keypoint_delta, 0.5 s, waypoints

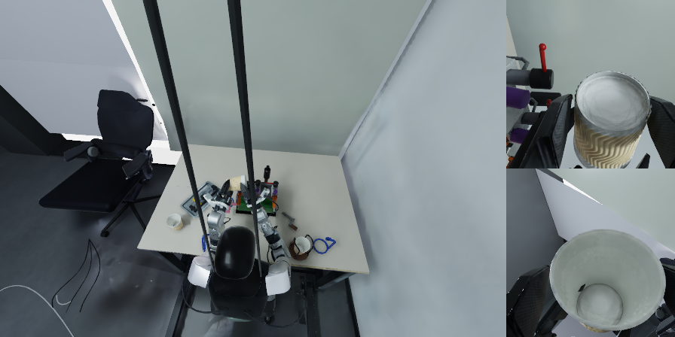R -31 699 486, -48 -59 65, 9 71 70, 80. L -91 710 485, 29 -11 95, -15 -99 -7, 55. Camera 1026, 2 77 63, 100 -2 0

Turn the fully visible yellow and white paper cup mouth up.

R501501501500509509499494493 L500500500501505501499496500
